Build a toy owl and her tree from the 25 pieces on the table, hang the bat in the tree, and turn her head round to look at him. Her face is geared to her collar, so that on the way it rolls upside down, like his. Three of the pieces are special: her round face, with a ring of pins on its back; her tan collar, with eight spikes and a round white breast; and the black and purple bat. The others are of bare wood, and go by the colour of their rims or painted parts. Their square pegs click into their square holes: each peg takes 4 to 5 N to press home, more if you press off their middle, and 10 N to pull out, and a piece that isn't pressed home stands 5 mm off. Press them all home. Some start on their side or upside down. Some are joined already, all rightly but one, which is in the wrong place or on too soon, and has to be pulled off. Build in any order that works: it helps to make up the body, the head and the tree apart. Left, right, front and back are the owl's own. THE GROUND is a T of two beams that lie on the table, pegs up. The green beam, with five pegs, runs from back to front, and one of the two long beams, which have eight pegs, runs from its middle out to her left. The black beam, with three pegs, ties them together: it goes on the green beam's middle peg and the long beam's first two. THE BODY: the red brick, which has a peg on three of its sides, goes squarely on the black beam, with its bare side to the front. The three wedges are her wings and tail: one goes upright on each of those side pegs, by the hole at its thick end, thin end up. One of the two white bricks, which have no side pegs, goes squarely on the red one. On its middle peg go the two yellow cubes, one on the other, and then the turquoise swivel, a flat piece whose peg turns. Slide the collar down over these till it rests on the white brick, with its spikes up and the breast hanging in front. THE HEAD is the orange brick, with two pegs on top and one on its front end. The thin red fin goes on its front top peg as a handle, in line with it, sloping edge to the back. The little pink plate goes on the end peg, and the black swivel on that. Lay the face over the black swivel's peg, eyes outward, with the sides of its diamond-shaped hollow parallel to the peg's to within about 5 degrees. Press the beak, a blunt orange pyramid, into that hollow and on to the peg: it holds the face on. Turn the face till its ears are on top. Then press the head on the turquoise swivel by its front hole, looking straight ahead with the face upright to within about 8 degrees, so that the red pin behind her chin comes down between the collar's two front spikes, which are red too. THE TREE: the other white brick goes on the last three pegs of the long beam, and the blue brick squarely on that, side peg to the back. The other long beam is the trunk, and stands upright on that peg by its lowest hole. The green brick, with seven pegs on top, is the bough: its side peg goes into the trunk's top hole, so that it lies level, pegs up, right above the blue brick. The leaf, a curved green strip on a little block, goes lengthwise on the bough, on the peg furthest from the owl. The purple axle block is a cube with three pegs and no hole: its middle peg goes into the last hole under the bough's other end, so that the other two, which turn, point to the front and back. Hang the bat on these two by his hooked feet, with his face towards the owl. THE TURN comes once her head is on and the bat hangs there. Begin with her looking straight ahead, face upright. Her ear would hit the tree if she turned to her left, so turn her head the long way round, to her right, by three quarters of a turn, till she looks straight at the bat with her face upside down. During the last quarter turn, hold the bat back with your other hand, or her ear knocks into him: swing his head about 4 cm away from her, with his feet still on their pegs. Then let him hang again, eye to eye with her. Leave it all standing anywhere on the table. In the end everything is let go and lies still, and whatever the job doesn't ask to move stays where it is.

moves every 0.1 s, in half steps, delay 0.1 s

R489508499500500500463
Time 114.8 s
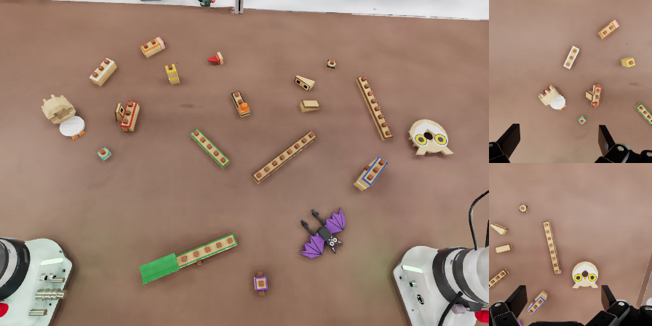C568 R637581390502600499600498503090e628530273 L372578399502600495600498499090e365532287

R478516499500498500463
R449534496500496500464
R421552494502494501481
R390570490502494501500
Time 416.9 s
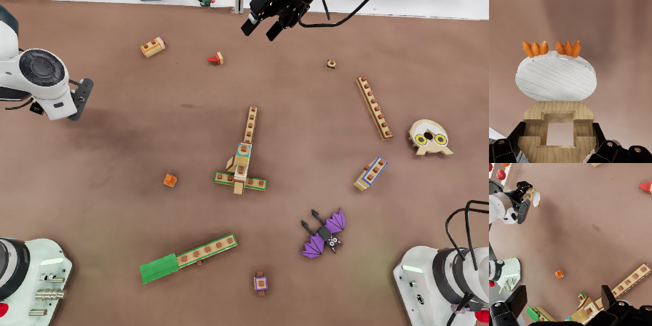C568 R504609374438576483563562547090e613537287 L353671378445576535475524406077e367531283

R501456494492550512500 L564516501513396464490
R498490495494536508500 L580526494508396464490
R497516496496522505500 L604532485500398462490
R499526497498514504500 L621534482496398461490
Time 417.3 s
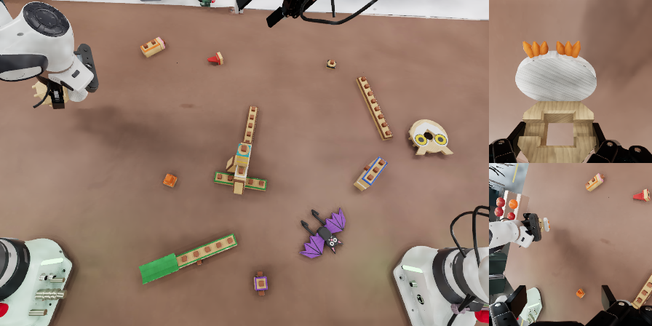C568 R502599374430572496568567529090e613532278 L361669376450586513530531410077e369532284

R504522497499510502500 L640530480490402460490
R504518500499508502500 L652526477488404459490
R504512500499506502500 L665520478482410458490
R506510501499506502500 L675514476478416458490
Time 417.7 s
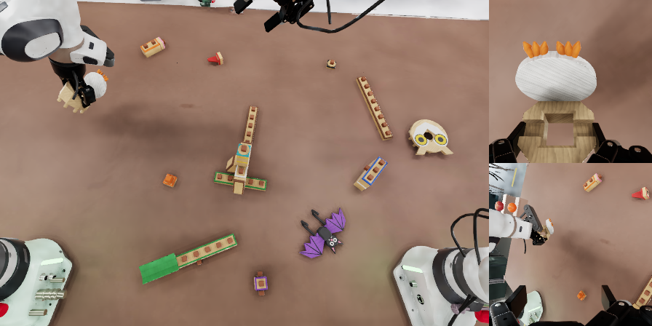C568 R501601373430572497568568527090e613532277 L380669372471595491575517436077e371533287

R506510501499506502500 L680506479474422457490
R506510501499506502500 L683498482471426458490
R506510501499506502500 L681488486469432459490
R506508501 L680480488465438457490
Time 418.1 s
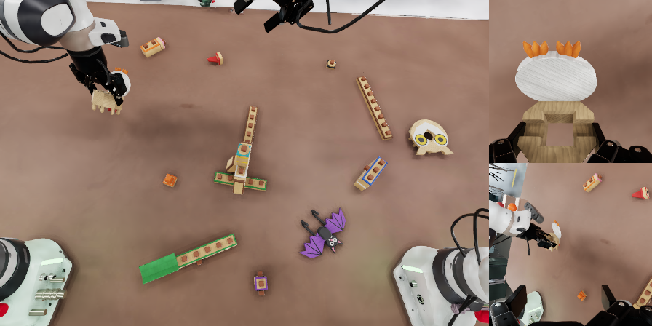C568 R501601373430571497568568526090e613532277 L405667368500597477595493469077e372534290

R507506499 L681472492465442457490
R505502498 L681464495465446457490
R505498498 L678454498463450456490
R505496498 L677446499461454457490
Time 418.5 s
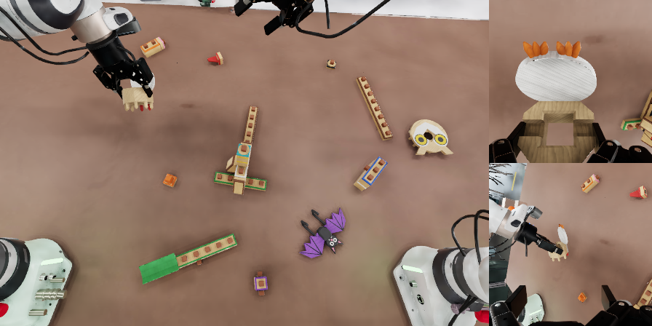C568 R501603374430571498569569524090e613532277 L430660366529591470595469498077e373535292

R505494498 L673436504459456456490
R505494498 L668428509458460454490
R505496498 L667420512458462454490
R504498497 L661414514458462454490
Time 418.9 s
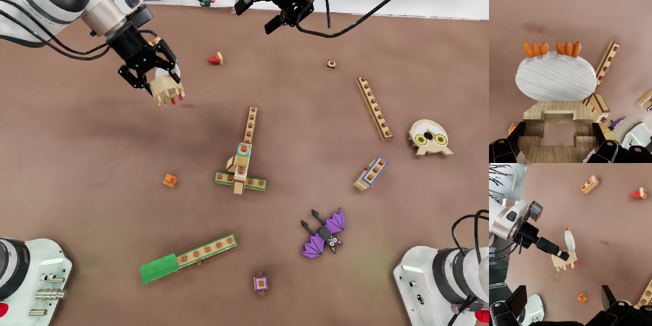C568 R501602374430571499569569525090e613532277 L453648366554577467584451523077e374536293

R502500496 L656404516456466453490
L651396518455470450490
L644386523456474448490
L638380527456474448490
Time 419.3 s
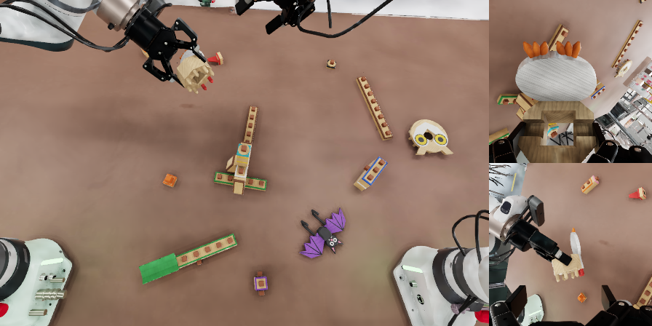C568 R502602373430571499569568525090e613532276 L474632367575558468565439545077e375537295

L625386530457478451490
L615392528460480454490
L590418525464486463490
L571438523470490470490
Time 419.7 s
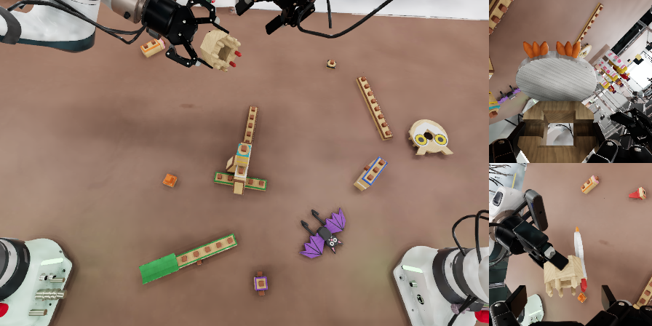C568 R502602373430571499569568525090e613532276 L490616370589536472546434560077e376538297

L547464518476496480490
L532480517481498484490
L524488516484500488490
L522492515484500488490
